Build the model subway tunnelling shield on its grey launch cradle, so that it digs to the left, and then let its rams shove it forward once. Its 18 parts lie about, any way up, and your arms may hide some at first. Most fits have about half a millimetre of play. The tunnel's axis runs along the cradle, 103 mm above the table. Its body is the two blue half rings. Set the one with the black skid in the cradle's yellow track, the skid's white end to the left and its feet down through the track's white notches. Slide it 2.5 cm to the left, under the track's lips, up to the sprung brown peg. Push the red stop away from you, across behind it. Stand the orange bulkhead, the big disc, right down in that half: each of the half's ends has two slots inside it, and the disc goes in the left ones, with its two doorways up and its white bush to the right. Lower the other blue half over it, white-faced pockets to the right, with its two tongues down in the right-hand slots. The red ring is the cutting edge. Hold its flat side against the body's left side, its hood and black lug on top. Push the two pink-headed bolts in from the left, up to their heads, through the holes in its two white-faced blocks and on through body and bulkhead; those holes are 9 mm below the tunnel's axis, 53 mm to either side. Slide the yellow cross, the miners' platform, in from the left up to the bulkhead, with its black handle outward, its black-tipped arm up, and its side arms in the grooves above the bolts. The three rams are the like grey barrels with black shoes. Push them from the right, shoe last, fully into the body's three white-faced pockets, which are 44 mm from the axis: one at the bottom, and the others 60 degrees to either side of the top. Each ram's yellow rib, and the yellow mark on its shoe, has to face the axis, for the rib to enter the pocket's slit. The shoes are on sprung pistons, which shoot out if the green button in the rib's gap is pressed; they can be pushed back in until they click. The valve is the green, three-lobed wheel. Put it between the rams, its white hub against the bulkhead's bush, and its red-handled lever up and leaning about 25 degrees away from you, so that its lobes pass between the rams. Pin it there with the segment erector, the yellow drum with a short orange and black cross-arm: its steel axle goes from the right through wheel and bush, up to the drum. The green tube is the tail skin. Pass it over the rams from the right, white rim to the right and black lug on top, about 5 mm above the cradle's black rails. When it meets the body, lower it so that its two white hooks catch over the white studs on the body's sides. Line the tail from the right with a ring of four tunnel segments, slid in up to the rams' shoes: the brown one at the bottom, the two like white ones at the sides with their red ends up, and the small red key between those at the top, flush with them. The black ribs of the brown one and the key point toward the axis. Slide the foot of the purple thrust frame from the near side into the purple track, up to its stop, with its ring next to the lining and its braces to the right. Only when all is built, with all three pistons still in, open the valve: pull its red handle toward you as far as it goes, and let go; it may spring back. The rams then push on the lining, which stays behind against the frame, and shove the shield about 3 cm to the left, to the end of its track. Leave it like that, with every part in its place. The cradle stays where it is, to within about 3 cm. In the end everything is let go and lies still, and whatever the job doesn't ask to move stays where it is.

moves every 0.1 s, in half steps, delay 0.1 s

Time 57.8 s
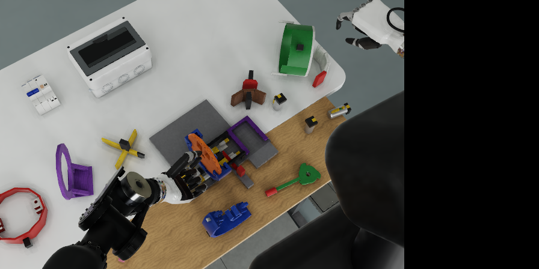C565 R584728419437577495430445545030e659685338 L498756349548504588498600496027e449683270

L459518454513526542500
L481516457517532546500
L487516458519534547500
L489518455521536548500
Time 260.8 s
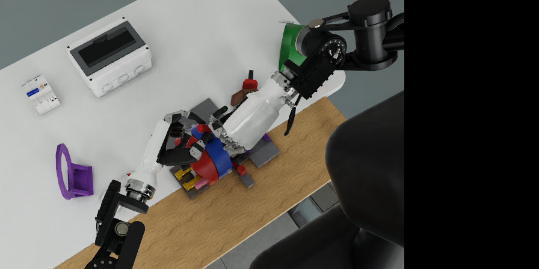C565 R510709350478594526494526404007e604647365 L499704346590465525470492595015e450698239

L501500498500500500489
L501500498500500500489
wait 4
R500500500500500500520
R500498500500500500520
R500500500500500500513
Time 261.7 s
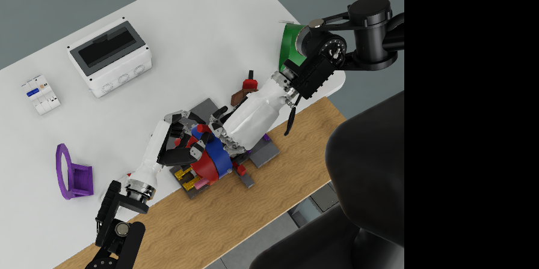C565 R510709351478594526494526404012e604647365 L500704346590465525470493595015e450698239

R500500496500500500505
R500500496
hold
hold
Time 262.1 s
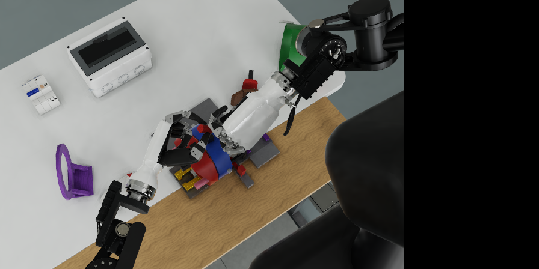C565 R510709351478594526494526404018e605646364 L500704346590465525470493595015e450697239

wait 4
R512484495 L505508516493498505490
R525468491 L511516534484498512490
R544454495496506503500 L520520550477498517490
R557450500493512505500 L524524559472496521490
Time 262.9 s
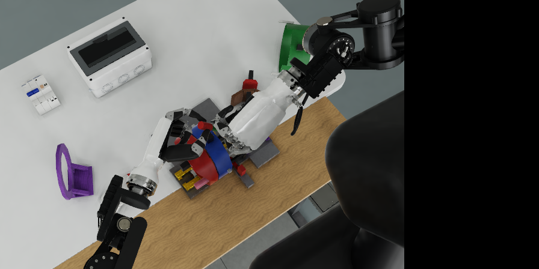C565 R513705349479594526493525403018e610645363 L500708350591473530469500595015e449697243

R564472529479528509500e602522490 L531534575466492524490
R565496555469542510500e606544491 L537540590460490526490
R571520574463552509500 L543540595461490529490
R571528579462554511500 L545540596464490532490
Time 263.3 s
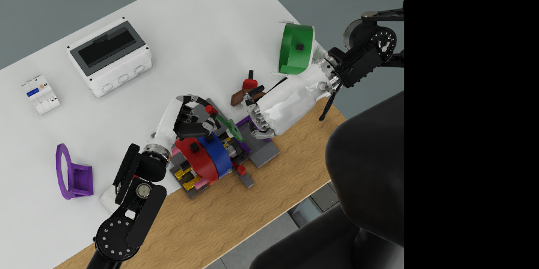C565 R526701356477596516472509405018e627649361 L503719364591501542459521589015e450694260

R572536584460556510500 L544530573467490530490
R573536587461556508500 L541520550469492526490
R573534591464556507500 L529524530473492524490e530390590
R572532596466556508500 L512514527480492523490
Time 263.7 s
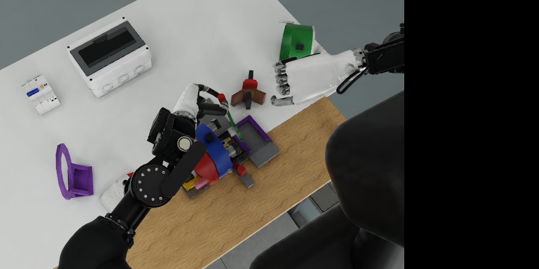C565 R541708372473596499438482424018e642655355 L508730374584530545446535577015e457685282

R577534596469558506500e542520471 L507510525491496516490
R580536595470560504500e536516472 L507522516497498510490
R583540593469560501500 L505524503e515478518
R581542589469560501500 L505510498e509466512
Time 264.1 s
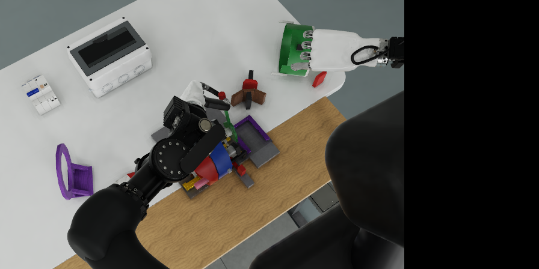C565 R556714390466594490415465461018e650658350 L508735376579542545440535572015e462674290

R576538581471558507500 L503486506
R573536575471556511500 L503490504
R566534567475552516500
R558532560480548519500 Le507472508
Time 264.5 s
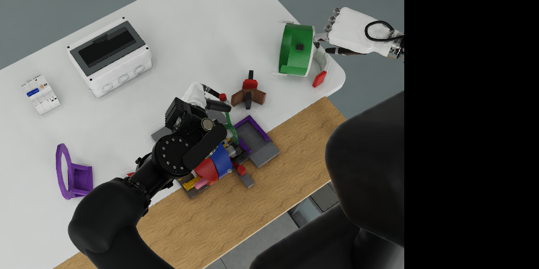C565 R570721406455588487411455506018e651659348 L508735377579542545440535572015e463670292

R552532550483540518500 Le509464509
R549530544484536516500 L503488506
R544526536488532514500
R539524529491526511500 L499506497
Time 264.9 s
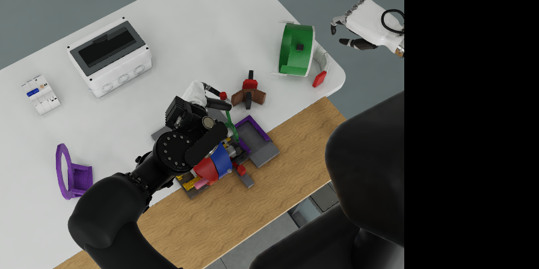C565 R580726416440580493424446537018e650660350 L509734377579542545440534572015e464667293

R522516514494514506500 L499504497e508474507
R507510504e504510497 Le508476507
Re506508497 L501490507
R507508499
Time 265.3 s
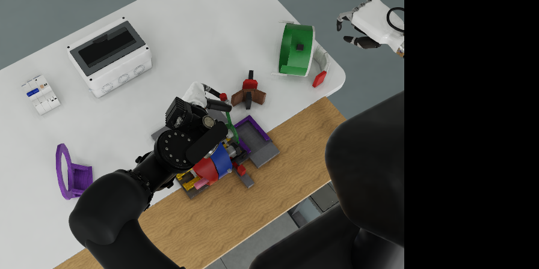C565 R583727419436577495430444544018e650661351 L509734377579542545440535572015e465664293

R507506499 L497506498
L499504497
hold
hold
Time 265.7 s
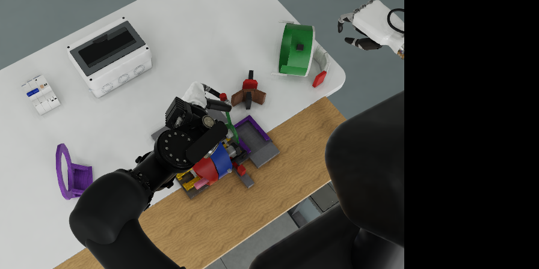C565 R584728419436577495430445545018e650661350 L508734377579542545440535572015e465664293

hold
hold
L497512501
L496522503499498502490
